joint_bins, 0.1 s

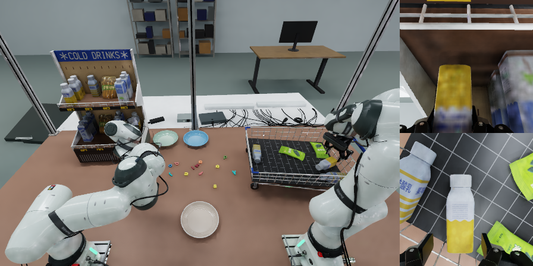R joints 4 -2 -37 -136 0 136 -146, 421 -801 186, 1 -1 -100, 92 39 0, 70. L joints 94 -78 -97 -120 -130 144 -121, 714 428 226, 81 2 -59, -1 100 2, 46. Camera -361 8 996, 79 -3 -61, -4 -100 0

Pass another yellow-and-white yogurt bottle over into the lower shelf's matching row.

128 135 128 127 134 135 124 200 129 128 126 129 128 128 128 17
